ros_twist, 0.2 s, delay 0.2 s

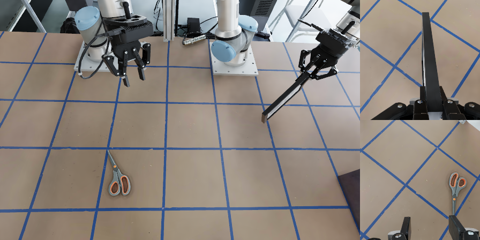R 468 -95 342, 37 13 -92, 62 -77 15, 50. L 405 478 288, 25 -31 -92, -80 -59 -2, 16. Camera 869 11 802, -50 5 -87, 1 100 5

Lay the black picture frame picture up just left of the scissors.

right_twist: {linear: {x: -0.091, y: 0.107, z: -0.013}, angular: {x: -0.07, y: -0.41, z: 0.74}}
right_gripper: {position: 0.050}
left_twist: {linear: {x: 0.015, y: -0.289, z: -0.006}, angular: {x: 0.14, y: -0.47, z: -0.65}}
left_gripper: {position: 0.000}
